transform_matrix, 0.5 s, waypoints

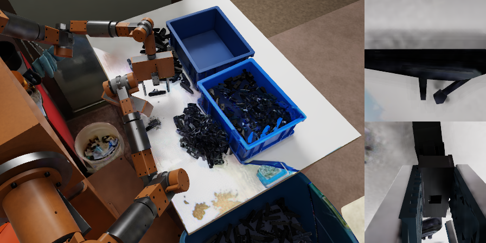R 367 127 54, 34 20 -92, -48 88 1, 13. L 490 176 24, -12 -23 -97, -89 45 0, 88. Camera 113 -465 988, 32 40 -86, 78 -63 0
right matrix: -0.812 -0.476 0.338 0.367 -0.433 0.880 0.198 0.127 -0.391 0.014 -0.920 0.054; gripper: 0.013
left matrix: -0.435 -0.893 -0.115 0.490 -0.864 0.450 -0.226 0.176 0.254 0.001 -0.967 0.024; gripper: 0.088

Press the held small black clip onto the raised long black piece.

right matrix: -0.812 -0.476 0.338 0.367 -0.434 0.880 0.194 0.123 -0.390 0.011 -0.921 0.040; gripper: 0.010
left matrix: -0.436 -0.892 -0.115 0.489 -0.863 0.451 -0.226 0.175 0.254 0.001 -0.967 0.016; gripper: 0.083
